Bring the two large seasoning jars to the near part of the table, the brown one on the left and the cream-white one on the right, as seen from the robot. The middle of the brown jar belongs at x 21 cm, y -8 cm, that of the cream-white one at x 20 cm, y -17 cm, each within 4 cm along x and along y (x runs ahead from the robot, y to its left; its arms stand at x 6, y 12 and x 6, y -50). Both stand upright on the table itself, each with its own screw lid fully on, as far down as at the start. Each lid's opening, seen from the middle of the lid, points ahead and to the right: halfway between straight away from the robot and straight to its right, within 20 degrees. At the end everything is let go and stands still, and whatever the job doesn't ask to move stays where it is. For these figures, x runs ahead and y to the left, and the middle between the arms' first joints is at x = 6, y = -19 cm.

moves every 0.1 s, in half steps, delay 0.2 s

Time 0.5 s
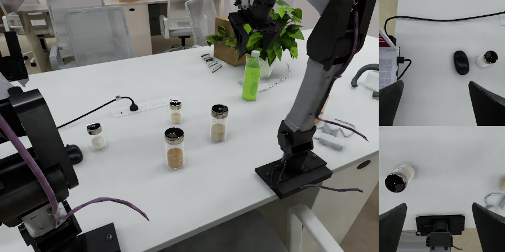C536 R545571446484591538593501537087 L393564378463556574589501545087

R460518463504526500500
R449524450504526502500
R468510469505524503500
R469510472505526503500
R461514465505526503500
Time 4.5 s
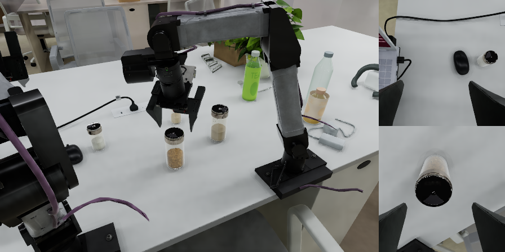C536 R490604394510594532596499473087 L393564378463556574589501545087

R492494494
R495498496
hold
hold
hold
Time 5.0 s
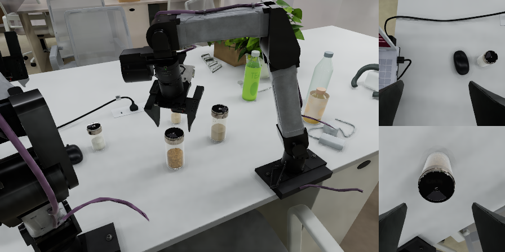C536 R488603393509594533596500473087 L393564378463556574589501545087

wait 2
R497528505
R494554508
R498564508
R511564510501500494500
R513558511
R514552512501500494500
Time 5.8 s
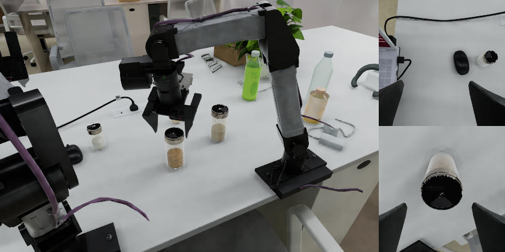C536 R486610393507594533596502473087 L393564378463556574589501545087

R514544512
R513534511
R513532511
R511530510
R511532510
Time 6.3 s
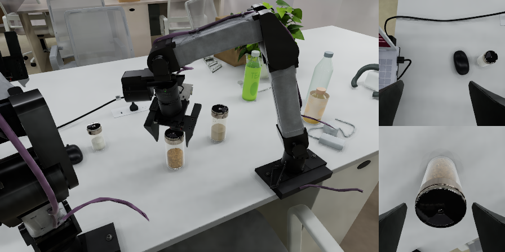C536 R487617393508594533596501473087 L393564378463556574589501545087

R513532511
R514532512
R514530512
R513524511
R513518511
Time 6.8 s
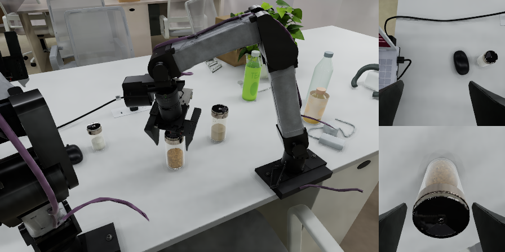C536 R487620393507594533596502473087 L393564378463556574589501545087

R513514511
R513514511
R510514512
R510514512
R508510511
R506506510
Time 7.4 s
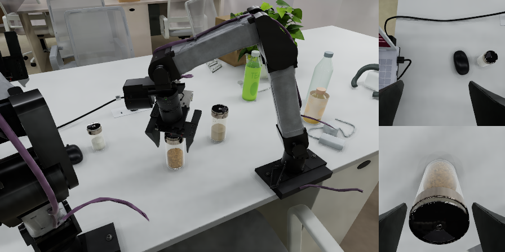C536 R487622393508594532596500474087 L393564378463556574589501545087

R504504506
hold
hold
hold
hold
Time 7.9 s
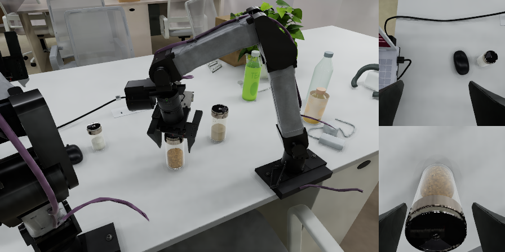C536 R488623394510594532597499474087 L393564378463556574589501545087

R499498502500502500460
R499498502500502500460
R499498502500502500460
R500498500500500500460
R500498500500500500460
R498498499500500500460
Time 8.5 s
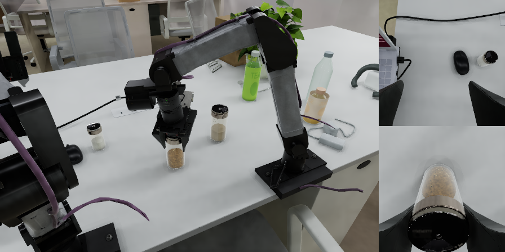C536 R488623394509594532596500474056 L393564378463556574589501545087

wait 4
R498474499
R498448499
R491426500500486504490
R477414498501472512490
R478424496499458511490
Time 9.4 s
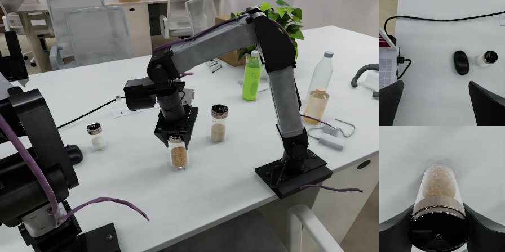C536 R490619394513594532597495474056 L393564378463556574589501545087

R479432492500450509490
R479444488500444509490
R478450485501440512490
R478456485501438512490
R477456480501436512490
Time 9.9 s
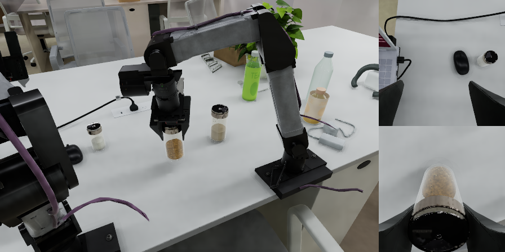C536 R487614394507594533600494496056 L393564378463556574589501545087

R482458478500436509490
R483460476499436511490
R482462473499436511490
R485462471497436510490
R489466468496434507490
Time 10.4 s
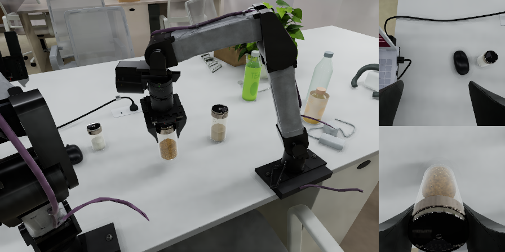C536 R482613393494594532595496530056 L393564378463556574589501545087

R489470468496434507490
R489468468496434507490
R490468466496434507490
R488466465496434507490
R486466464496434509490
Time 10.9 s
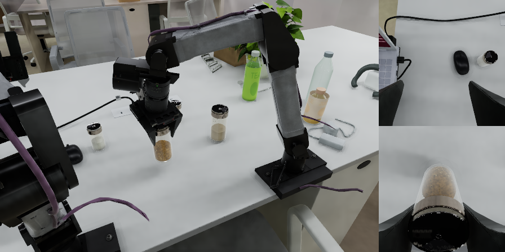C536 R478613391483595526576496564056 L393564378463556574589501545087

R486466464496434509490
R484468463496434509490
R484468463494434508490
R481468462493434510490
R477468460493434510490
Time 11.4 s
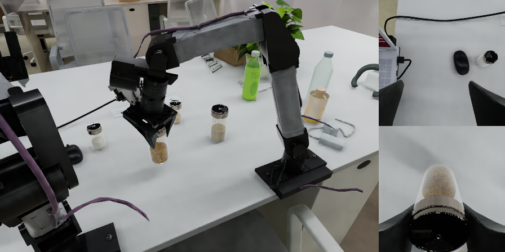C536 R476613388476595518549496587056 L393564378463556574589501545087

R473468460495432511490
R470468461494432513490
R465470458494432513490
R465474458492432512490
R466476456493432510490
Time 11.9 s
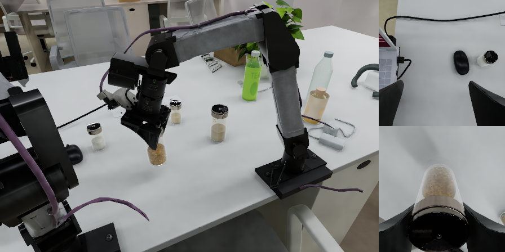C536 R474612386472596507516497599056 L393564378463556574589501545087

R466476456491432509490
R468474456491432509490
R471474455491432509490
R473474456491432509490
R471474455490432511490
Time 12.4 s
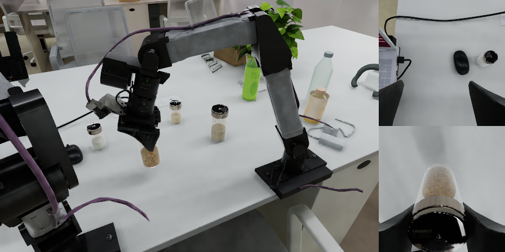C536 R470612384473596497484498599056 L393564378463556574589501545087

R471476455490432511490
R472476453490432511490
R472476453490432511490
R473474451488432510490
R471474450488432510490
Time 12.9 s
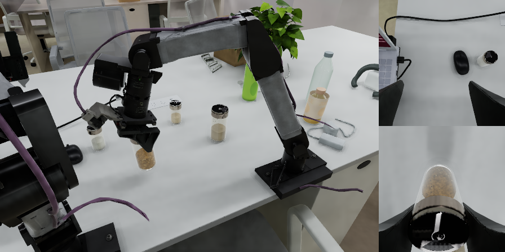C536 R467612381477596487451500587056 L393564378463556574589501545087

R472480453488432512490
R472488453488432512490
R480500455488434510490
R480510455488434510490
R485518457488438510490
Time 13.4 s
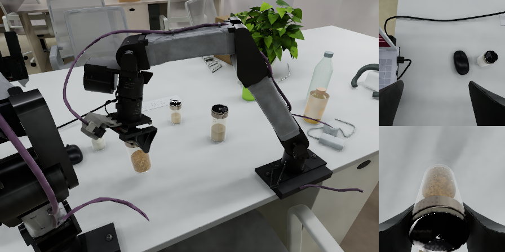C536 R464613379485596478423503564056 L393564378463556574589501545087

R486518460486446511490
R490514462487454509490
R493508463487466509490
R497512465488476505490
R499512466487484505490
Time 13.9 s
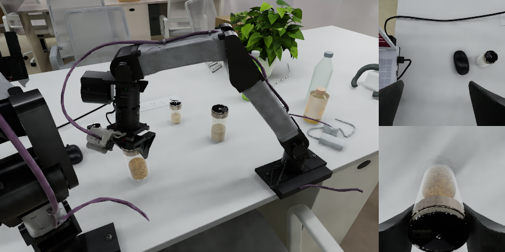C536 R462619378491596473407502538056 L393564378463556574589501545087

R499512466488490503490
R501512467488492503490
R501512467488492503490
R502512468488492503490
R502510468488492501490
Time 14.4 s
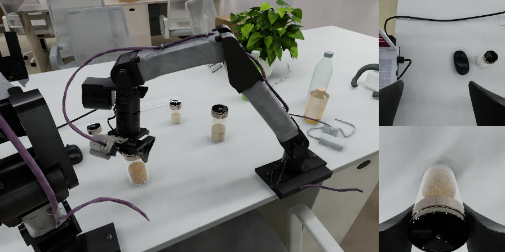C536 R461623378492596473406501535056 L393564378463556574589501545087

R509508469489492499490
R508508470489494499490
R508508470489494499490
R510508469489494499490
R510508471490494497490
R510508471490494497490
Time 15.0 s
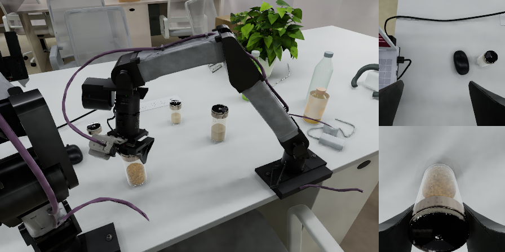C536 R460623377490595472406500534056 L393564378463556574589501545087

R509508473492494498490
R511508474493494496490
R511506478495494497490
R509506482495496496490
R509506482495496496490
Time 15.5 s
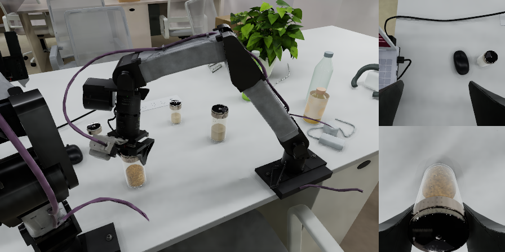C536 R460623376489595470406500533056 L393564378463556574589501545087

R509506482495496496490
R509506482495498496532
R509506482495498496532
R508504484495498496527
R500498496
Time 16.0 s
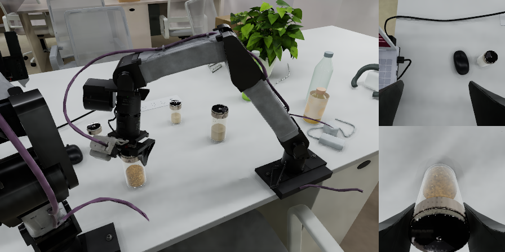C536 R461624375490595469405501532072 L393564378463556574589501545087

R497498505
R495498506
R495496506
R495494506
R495494506
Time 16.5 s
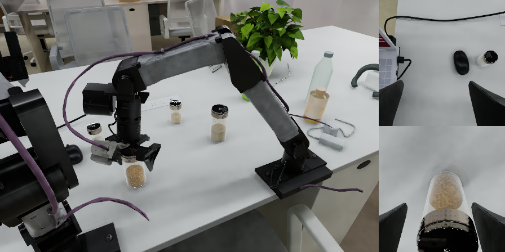C536 R462625373492594467405503531086 L393564378463556574589501545087

R493494505
R494494504
R496496503
R498498504
hold
hold
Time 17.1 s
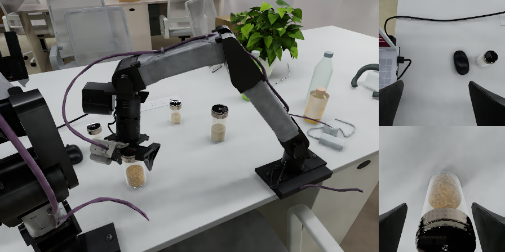C536 R461624373491594467405502531086 L393564378463556574589501545087

R499464502
R499430502
R493406501500512504500
R488402501501524507500
R502428510501536503500
R514448518502542501500
R542470536501544498500
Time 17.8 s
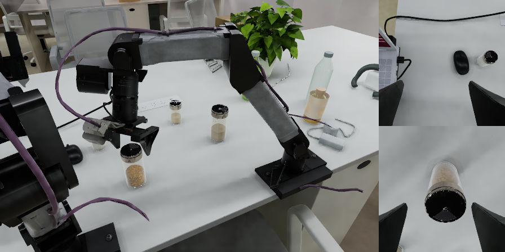C536 R461608373488594468408502538086 L393564378463556574589501545087

R562468555502544501500
R562464559502538505500
R561466561501534507500
R567478559502530505500
R574486563501530503500
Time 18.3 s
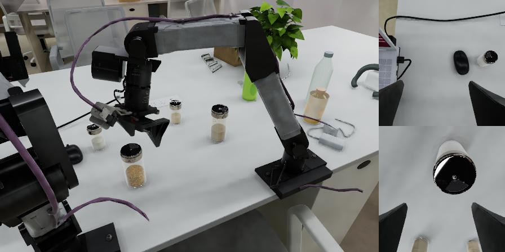C536 R470605381483594472420503560086 L393564378463556574589501545087

R553486546501522503500
R553484546502522505500
R559488549502524505500
R571490559501528503500
R551486545502522505500
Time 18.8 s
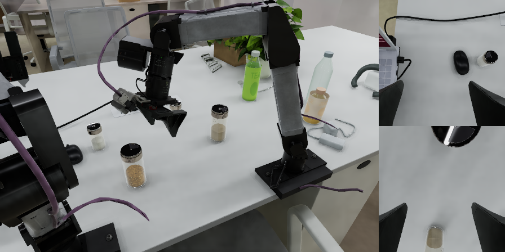C536 R480605390480595475429504571086 L393564378463556574589501545087

R551488545502522505500
R558492546502522505500
R571494559503528504500
R552492543502520505500
R553492542502520505500
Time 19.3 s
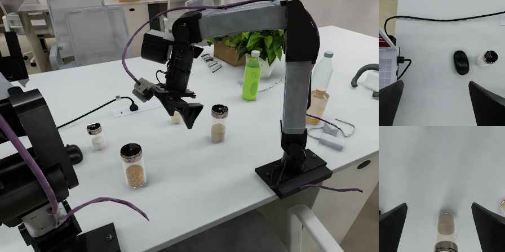C536 R492604400476595478442504581086 L393564378463556574589501545087

R559496544503522504500
R571498555503526504500
R551496541502518505500
R554496540503518504500
R559500542503520504500
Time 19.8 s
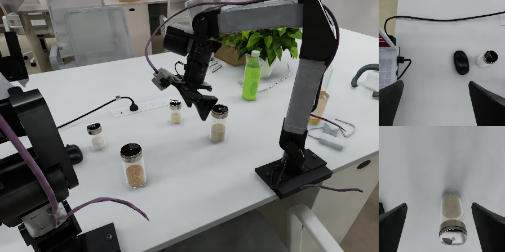C536 R504603411472595484458503591086 L393564378463556574589501545087

R572500553503524504500
R556498536503514504500
R549498531501512503500
R549502524502510501500
R552504525499512502500
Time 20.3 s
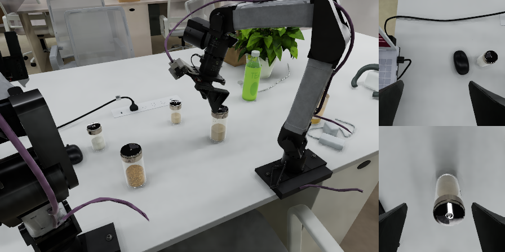C536 R513603420469594489472502596086 L393564378463556574589501545087

R546502520501510503500
R538500514501506503500
R530502508501504503500
R527502504499506502500
R526502502499508502500
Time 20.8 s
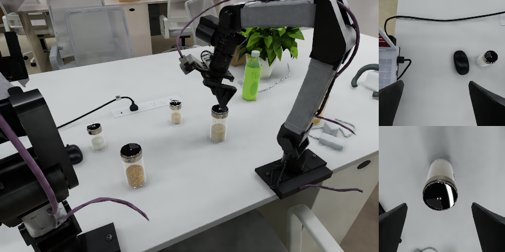C536 R520603427469595493482501598086 L393564378463556574589501545087

R524502501499510502500
R524502501499512502500
R526502502499514502500
R521502499499510502500
R516502494499506502500
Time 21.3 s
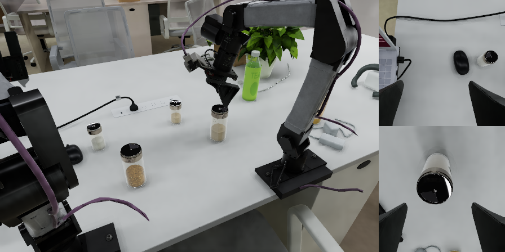C536 R523603430468595495489502599086 L393564378463556574589501545087

R512502493
R512502493
R511502492
R511502492
R507500495
R504500497
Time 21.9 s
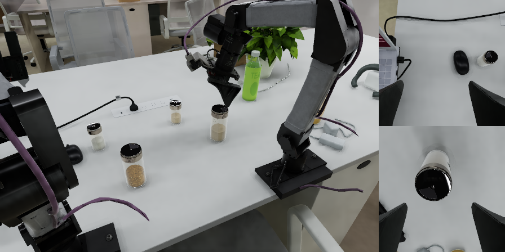C536 R525603430468595495491502600086 L393564378463556574589501545087

hold
hold
hold
hold
hold
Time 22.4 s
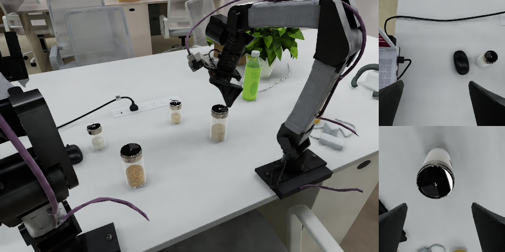C536 R526603429468595495492502600086 L393564378463556574589501545087

R497510492
R498520486
R494540484
R492554489
R492542489
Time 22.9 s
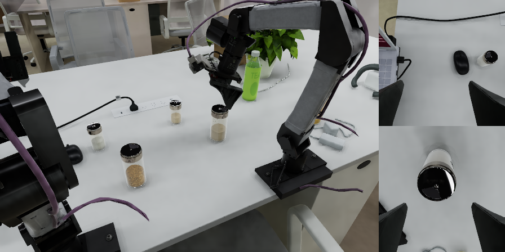C536 R526606429467594496493502600086 L393564378463556574589501545087

R492540489
R487540494
R490546493
R494542490
R495532493
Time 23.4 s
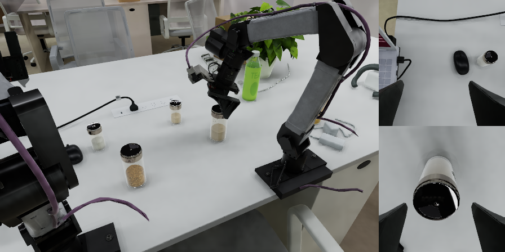C536 R524614428465594497494501600086 L393564378463556574589501545087

R495530493
R494528495
R495530493498498495500
R496528494498498495500
R496528494498498495500
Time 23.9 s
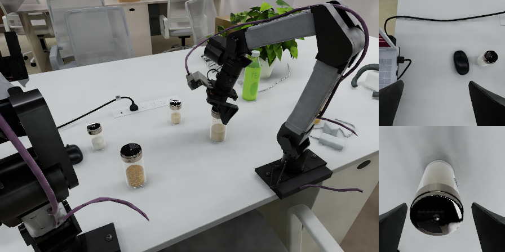C536 R524619428465594497494501600086 L393564378463556574589501545087

R496526494498496495500
R496522494498496495500
R496516494498496495500
R495512496498496495500
R496512494498496495500
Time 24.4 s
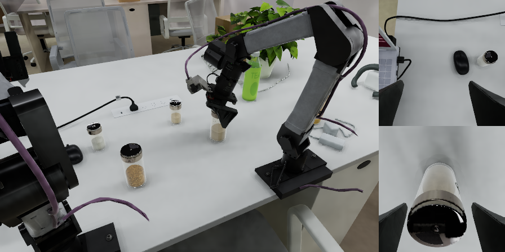C536 R524622428465594497494501600086 L393564378463556574589501545087

R495512496500496496500
R495510496500496496500
R499508497
R500506500
hold
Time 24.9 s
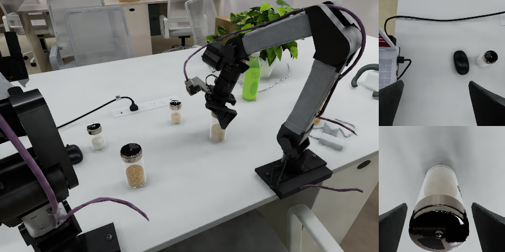C536 R523623427466594496493502600086 L393564378463556574589501545087

hold
hold
hold
hold
hold
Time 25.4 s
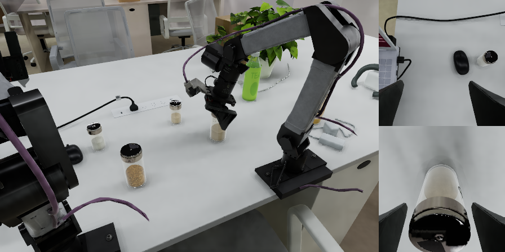C536 R523623427467594496492502600086 L393564378463556574589501545087

R500498500500500500460
R500498500500500500460
R500498500500500500460
R500498500500500500460
R500498500500500500460
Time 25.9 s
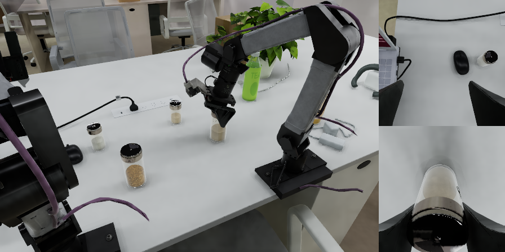C536 R523623427467594496493501600056 L393564378463556574589501545087

R500498500500500500460
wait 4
R500474500
R500448500
R489426499503486504490
R471410506508472511490
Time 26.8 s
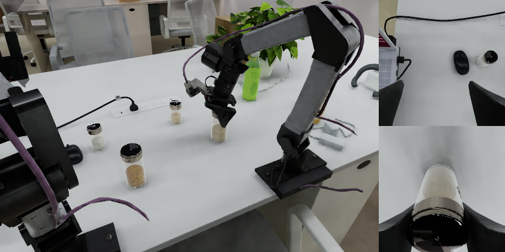C536 R526622425471596493493506600056 L393564378463556574589501545087

R459420493509458513490
R451438478506450514490
R443460461503446512490
R441474451501444512490
R441482449499444511490
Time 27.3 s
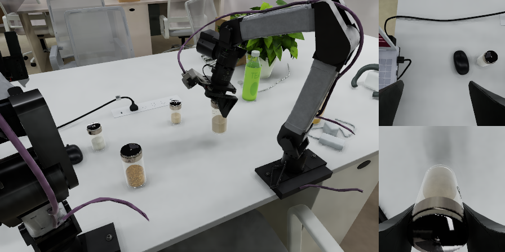C536 R522611422473596489474504597056 L393564378463556574589501545087

R441482447499446511490
R439482448499446511490
R440482446499446511490
R440484446499446511490
R442484445497446510490
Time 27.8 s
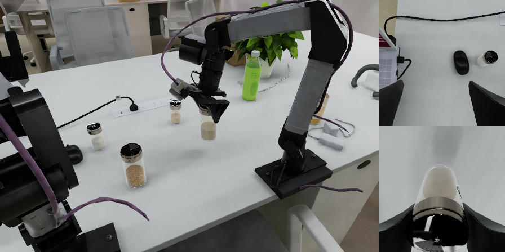C536 R512611411478595480442504581056 L393564378463556574589501545087

R442484445497446512490
R440484444497446512490
R441484442497446512490
R442484441495446511490
R442484441495446511490
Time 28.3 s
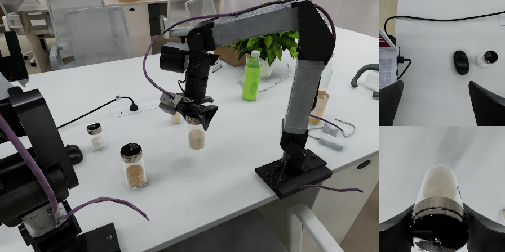C536 R501611399487595473416504554056 L393564378463556574589501545087

R442484441493446510490
R446490447493446510490
R450496451493446510490
R459510460494444508490
R464518465494444508490
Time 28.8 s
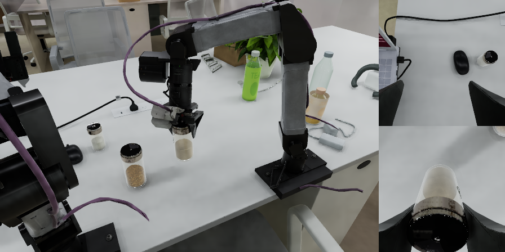C536 R493611389497595469404505526056 L393564378463556574589501545087

R473526473493448510490
R478526481493456510490
R482522487493464510490
R488518488495472506490
R494520490494482504490
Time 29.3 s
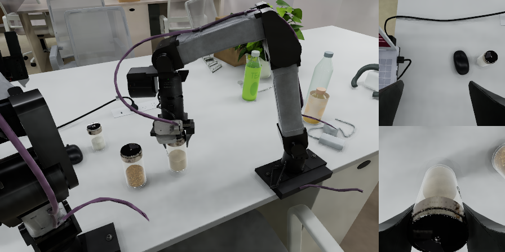C536 R489617385506595469400505496056 L393564378463556574589501545087

R498520490494488504490
R499520493495494502490
R502520492495496502490
R499520493495496502490
R501520494495496502490
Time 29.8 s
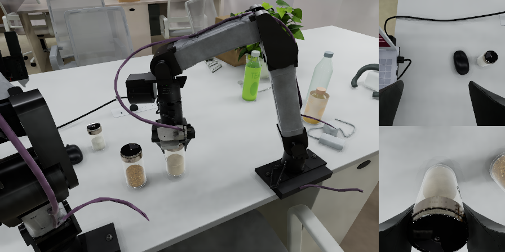C536 R488621384507595469401503488056 L393564378463556574589501545087

R501514494495496502490
R502510492
R501506494
R501506494
R501506494
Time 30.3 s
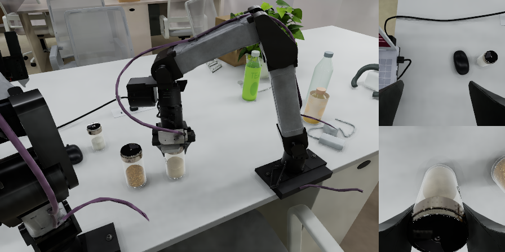C536 R488623384507595469401503488056 L393564378463556574589501545087

R501506494
R501506494
R503504495
R504504495
R504504495
R504504495496500498532
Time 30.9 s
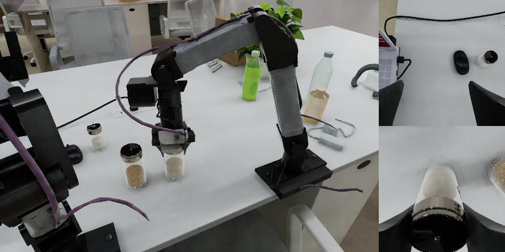C536 R488623384506594468401502487056 L393564378463556574589501545087

R504504495496500498532
R504504497499500497527
hold
R496498503
hold
